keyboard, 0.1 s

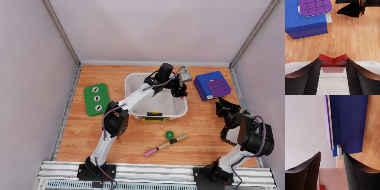R 451 875 470, 14 18 97, -2 98 -18, 42. L 229 784 489, 93 37 2, 3 -1 -100, 44. Camera 970, -1 86 51, 100 1 0

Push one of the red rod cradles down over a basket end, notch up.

L> f2 x44
